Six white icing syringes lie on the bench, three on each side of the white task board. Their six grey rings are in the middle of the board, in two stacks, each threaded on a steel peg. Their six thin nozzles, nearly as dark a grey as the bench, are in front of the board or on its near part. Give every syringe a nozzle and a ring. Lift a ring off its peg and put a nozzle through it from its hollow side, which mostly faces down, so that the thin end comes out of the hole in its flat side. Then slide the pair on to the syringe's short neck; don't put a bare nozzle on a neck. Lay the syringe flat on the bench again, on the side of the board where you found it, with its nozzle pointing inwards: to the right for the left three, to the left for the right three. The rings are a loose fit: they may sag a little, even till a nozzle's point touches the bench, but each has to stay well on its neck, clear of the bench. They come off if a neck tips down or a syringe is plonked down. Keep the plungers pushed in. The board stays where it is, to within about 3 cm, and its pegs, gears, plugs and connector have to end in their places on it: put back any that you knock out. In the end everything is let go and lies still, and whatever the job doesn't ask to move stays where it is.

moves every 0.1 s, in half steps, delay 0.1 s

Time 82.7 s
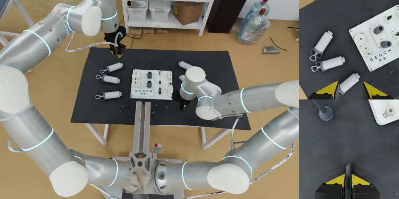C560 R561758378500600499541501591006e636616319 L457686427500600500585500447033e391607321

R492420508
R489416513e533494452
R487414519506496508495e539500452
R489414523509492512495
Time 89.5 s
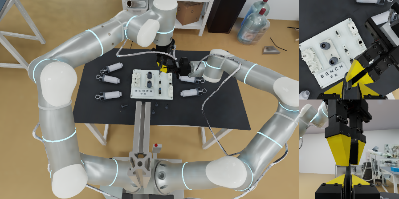C560 R521698414402485487487501599007e652649336 L522692413501600499585499447018e424610333

L498514500
L498516500
L498514500
L498512500
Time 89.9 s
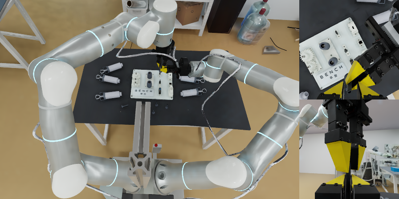C560 R521698414402485487487501599007e652649336 L522694413501600499584499447018e424611334

L498508500500500502482
L498504500500500502482
L500502500500500500494
hold
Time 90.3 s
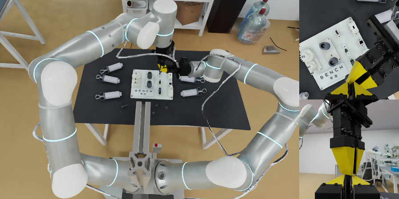C560 R521698414402485487487501599007e653649336 L522695413500600499584499447005e424611334

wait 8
R500498500500500500529
R500498500500500500529
R500500500500500500520
hold
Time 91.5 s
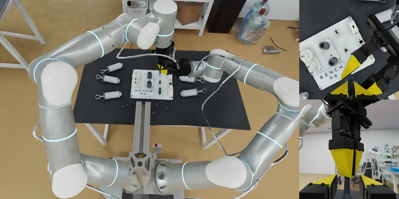C560 R521698414402484487487501599032e653649336 L522695413500600499584499446005e424611334

hold
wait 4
R516502501
R532506504
R553508509502504492500
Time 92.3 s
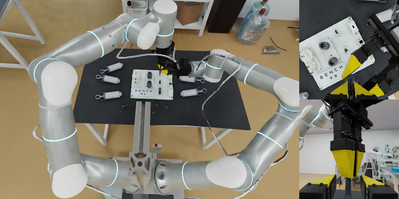C560 R522698414402484486486500599034e653649335 L522695413500600499584499446005e424611334

R565512515501506484500
R555502511503510474500 L488508493
R536498508504514466500 L477518485
R518486495504510468500 L458534470500504502496
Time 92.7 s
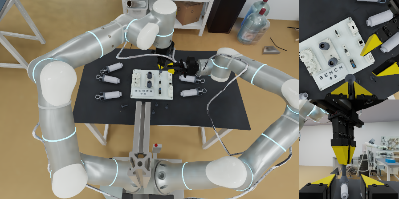C560 R532700417400498493492502600034e656644329 L522696413501600500584499446005e423610333

R510486491502508472500 L446544463500508502496
R510494493503506474500 L444544459498510502496
R512496493503506476500 L442546459496512502496
R512494497501508476500 L444546459498516502496
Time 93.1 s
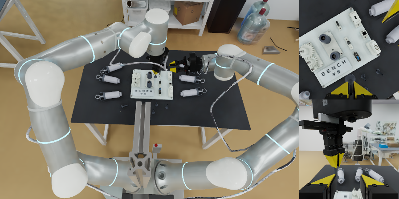C560 R535698418402518499499501600034e654634321 L513703407501600501581500441005e415608330

R512496497499510476500 L442548457498518502496
R506496494501506484500 L458534468498512500496
R506498492501504484500 L458534470498512500496
R512502497499508478500 L452540467498518502496
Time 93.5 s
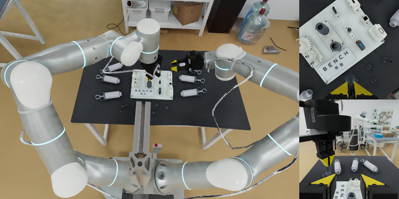C560 R537697418405532505505501600034e653628316 L505710401501600500574500433005e407608328

R512496499499510476500 L444550457498522502496
R506496494499504484500 L460536470498514500496
R506498494499504484500 L462542472498512502496
R514502501497510480500 L462552472500518502496
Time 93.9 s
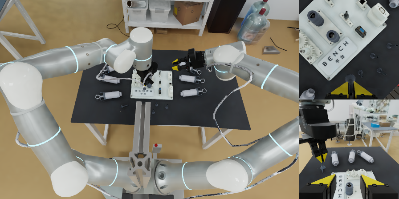C560 R539696418411545510511501599034e651624313 L497717395501600501565500424005e400608327

R512496497499510478500 L454564462496520502496
R506500494499506486500 L465546474496512500496
R508500496499506486500 L469546478498512500496
R516504501495510480500 L469556478500518500496
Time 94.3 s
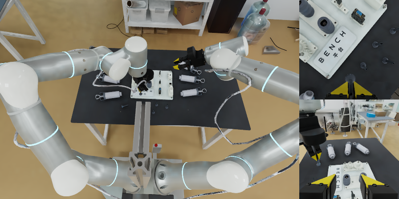C560 R541695419418555515518501598034e649620310 L491726391501600501555500417005e396609327

R514498499497510478500 L462572468496520502496
R508498498499506486500 L471552476496512502496
R512500497497510482500 L475552479498510502496
R520500501493518474500 L475560479500516502496
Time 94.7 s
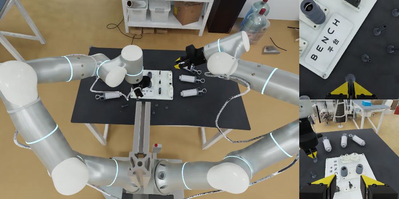C560 R544694420427566519525501597034e647617307 L486736388501600501545500411005e394611329

R512496497495510482500 L475554475496512502496
R514498497495510482500 L483544481496506502496
R524500503491518474500 L491538490
R522494501490520470500 L493538490
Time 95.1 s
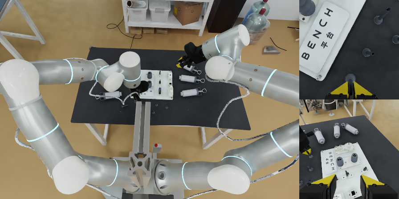C560 R547693420440577522536501593034e645614305 L483744386501600501539501408005e393613332

R522492501489520473500 L493538490
R524492503489520475500 L496528494
R525488509489522477500 L496520492
R523488509487522477500 L498512494
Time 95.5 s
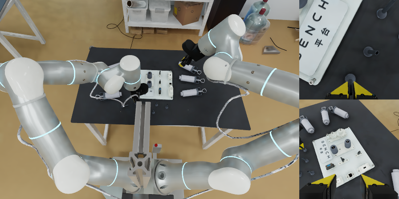C560 R552692420460589522551501586034e641610303 L483749385501600501539500408005e394615335

R521488509487524477500 L498508494
R521486511487524479500 L498506496498502500526
R521486509487524481500 L498504496498502500526
R521484513487526483500 L498490496498500502518
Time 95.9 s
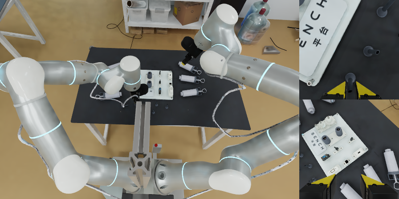C560 R557691420478596517565501576034e634607304 L483750385501600500539500408020e394615335

R521484511487526483500 L500476496
R521484513485526485500 L490452501
R521486511485526487500 L476438501
R519488513487524491500 L454448498
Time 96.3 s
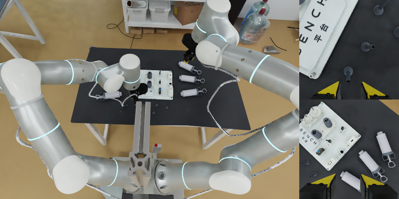C560 R561688421492599509579501562034e627604307 L480746384499600499539499408030e392613332

R513490511492520492500 L444464495
R513492509494516492500 L437478491
R508496506494510496500 L454486492
R506498506496506498500 L462494494
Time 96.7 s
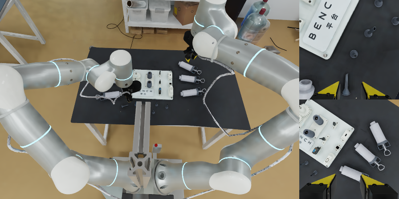C560 R563686422498600503586500551034e621603309 L471739383500600500538500408030e384611323

R508498506498506498500 L466500494
R506500504498506498500 L466502494
R506502502 L472502496
R504502502498504498500 L476502495
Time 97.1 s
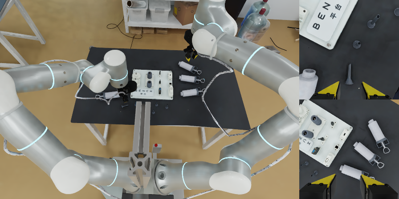C560 R564686423499600501588500548034e620603310 L465739382500600500538500408030e380611319

R504502500 L480502495
R504500502 L484502497
R504502500 L490502499
R504502500 L490504499
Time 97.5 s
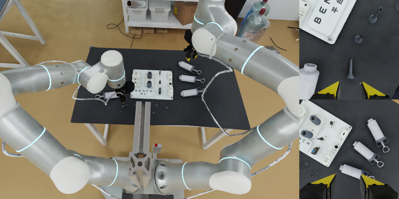C560 R564686423499600501588500547034e619603310 L462739382500600500539500408030e378611318

L490508499
L488510497
L490506497
L494502498
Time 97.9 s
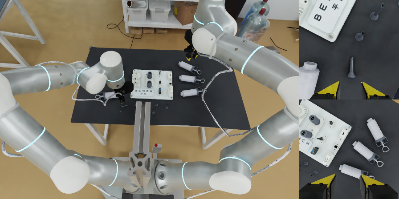C560 R565686423499600501588500547034e619603310 L461740382500600500539500408030e377611318

hold
hold
hold
L502510500500502500490
L508518502500502500490
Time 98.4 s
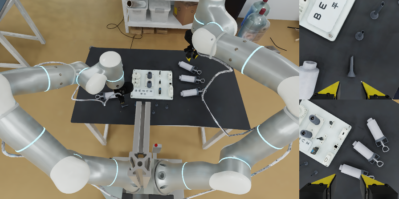C560 R565686423499600501588500547034e619603310 L461740382500600500539500408028e377611318

L514538501500502500495
L518554501
L514564499
L508568498498502500500
